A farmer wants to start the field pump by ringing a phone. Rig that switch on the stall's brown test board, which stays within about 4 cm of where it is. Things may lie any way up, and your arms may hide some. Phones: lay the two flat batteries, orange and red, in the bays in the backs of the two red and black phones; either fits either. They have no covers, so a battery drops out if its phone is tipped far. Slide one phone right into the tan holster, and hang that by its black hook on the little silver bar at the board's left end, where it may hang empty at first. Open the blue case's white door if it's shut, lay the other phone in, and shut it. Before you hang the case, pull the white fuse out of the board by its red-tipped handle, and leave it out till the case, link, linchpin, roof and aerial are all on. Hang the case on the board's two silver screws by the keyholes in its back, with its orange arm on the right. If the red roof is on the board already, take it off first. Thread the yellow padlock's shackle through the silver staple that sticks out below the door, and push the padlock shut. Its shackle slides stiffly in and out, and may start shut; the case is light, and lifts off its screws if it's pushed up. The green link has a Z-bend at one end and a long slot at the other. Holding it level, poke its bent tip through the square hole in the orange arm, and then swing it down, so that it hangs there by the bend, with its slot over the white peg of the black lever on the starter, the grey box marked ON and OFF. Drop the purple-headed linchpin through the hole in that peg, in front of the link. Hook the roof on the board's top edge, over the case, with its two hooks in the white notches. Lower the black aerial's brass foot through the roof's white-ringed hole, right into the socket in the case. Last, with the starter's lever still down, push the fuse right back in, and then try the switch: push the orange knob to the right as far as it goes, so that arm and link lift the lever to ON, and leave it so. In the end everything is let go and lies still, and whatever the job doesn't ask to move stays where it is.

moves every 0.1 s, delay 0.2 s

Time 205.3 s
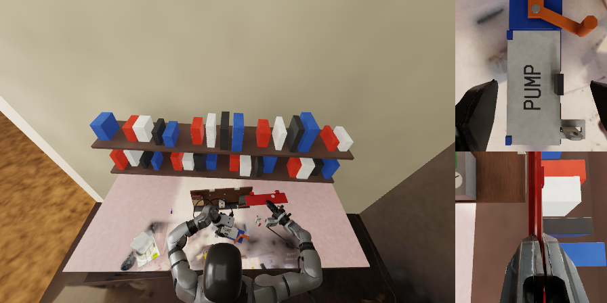C545 R558708363441500581501400501003e586695283 L510744337550585484469500405076e452708314

L501497505
L500497504
L500496504
L500496504
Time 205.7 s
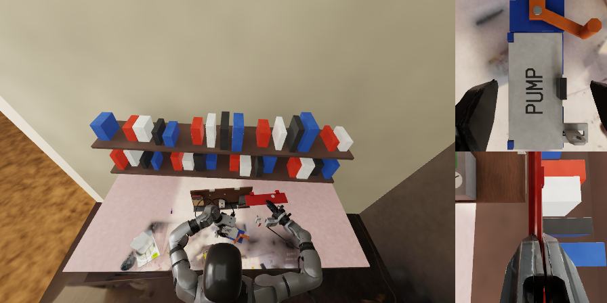C545 R558708363441500581501400501003e586695283 L511745337548586483468499405076e454707315

L501496504
L500497503
L500498502
hold
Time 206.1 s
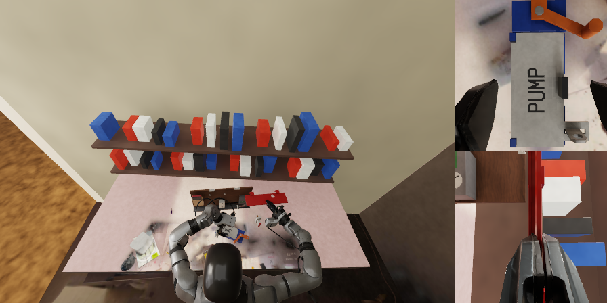C545 R558708363441500581501400501003e586695283 L511744337548586484468500405076e454707315

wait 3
L501505500
L502510500499499500500
L503513499
L503514499
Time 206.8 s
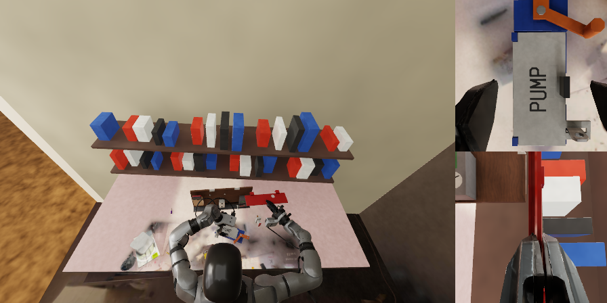C545 R558708363441500581501400501003e586695283 L511745338547587484469500405076e454707315

L503512499
L503511499499500500500
L502510499
L502510499
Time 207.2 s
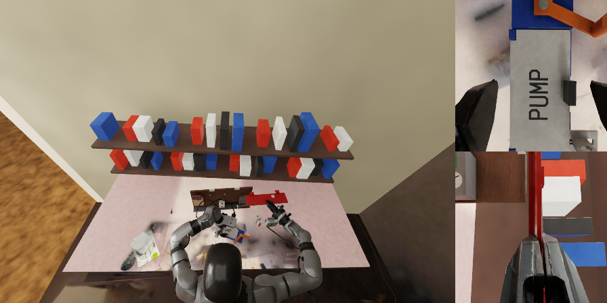C545 R558708363441500581501400501003e586695283 L512748338547587484469499405076e455709315

L502509499
L502507498
L502506498
L502506498
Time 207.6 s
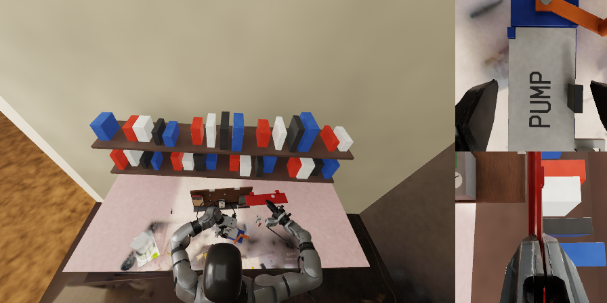C545 R558708363441500581501400501003e586695283 L512751338547587484470499405076e456710315

L502507498
L502507498
L502507498
L503506498
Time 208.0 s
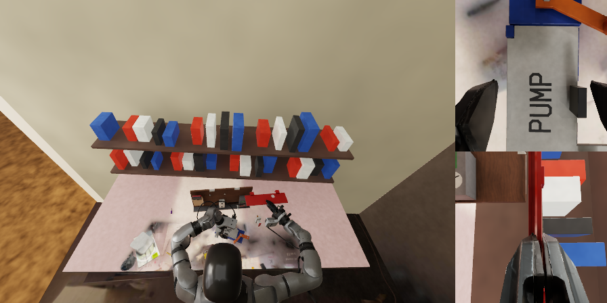C545 R558708363441500581501400501003e586695283 L512753337547587484470499405076e456711315

L502506499
L502507498
L502507498
L503507498
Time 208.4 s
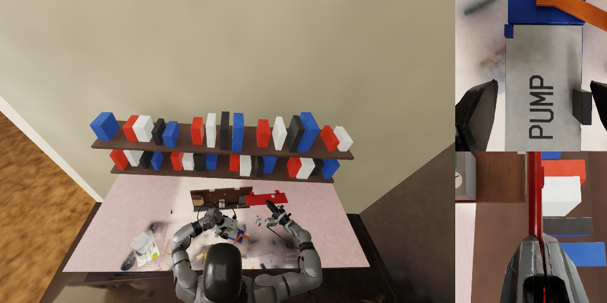C545 R558708363441500581501400501003e586695283 L513754337547587484470499405076e456712315

L503507498
L502505498
L501503498
L501502498
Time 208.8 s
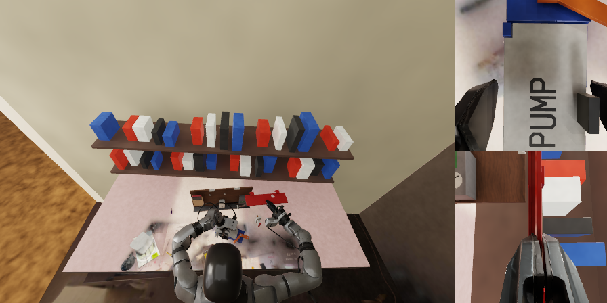C545 R558708363441500581501400501003e586695283 L513756337547587484470499405076e457713315

L501502498
L501502498
L501501498
hold
L501500499499501501468
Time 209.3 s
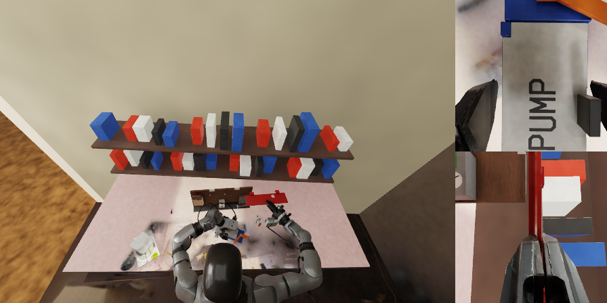C545 R558708363441500581501400501003e586695283 L513756337547587484470499405076e457713314

L501500499500501501468
L500500500500500501482
L499500501500500500487
L499500501500500500487
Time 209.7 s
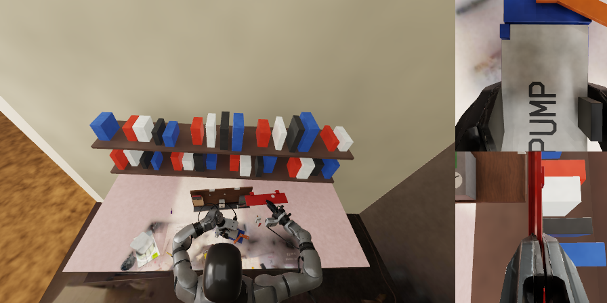C545 R558708363441500581501400501003e586695283 L514757337547587483469499405058e457713315

L499500501500500500487
hold
hold
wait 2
L499494501
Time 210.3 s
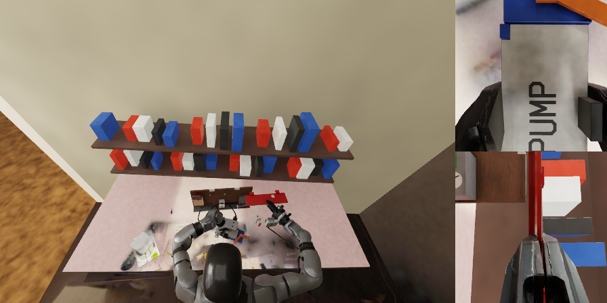C545 R558708363441500581501400501003e586695283 L514757337547587483469498405058e457713315

L499488501501499500490
L500482501
L504479499
L505478499501501498490
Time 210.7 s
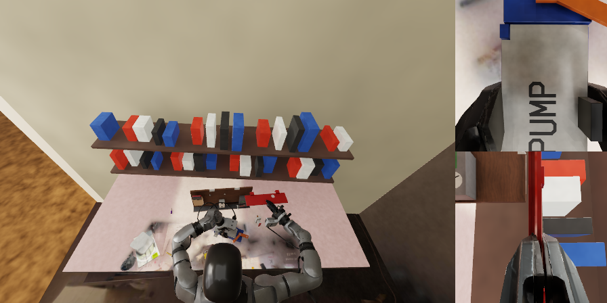C545 R558708363441500581501400501003e586695283 L512756338546588485471499404058e457712315

L503481499
L501483503506500497490
L500484507511500496490
L500484510513500495490
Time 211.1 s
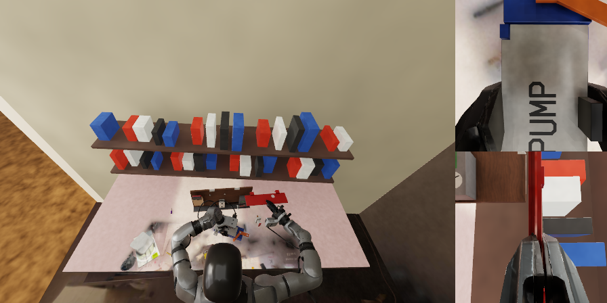C545 R558708363441500581501400501003e586695283 L512749338546588486470501404058e455709315

L499486511514500495490
L498486513516499495490
L499486512516500495490
L500485512516499496490
